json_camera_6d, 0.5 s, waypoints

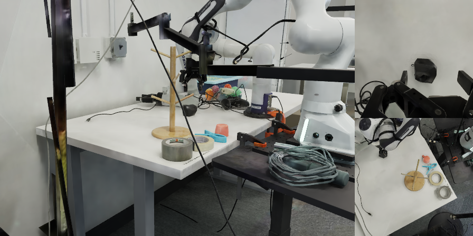R 78 -128 1590, 1 99 16, -82 10 -57, 87. Camera 391, 1 -97 -25
{"arm": {"position": [0.078, -0.128, 1.590], "rotation": [0.579, 0.126, -0.805, -0.815, 0.100, -0.571], "gripper": 0.087}}

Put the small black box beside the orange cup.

{"arm": {"position": [0.062, -0.125, 1.620], "rotation": [0.646, 0.180, -0.742, -0.763, 0.140, -0.630], "gripper": 0.087}}
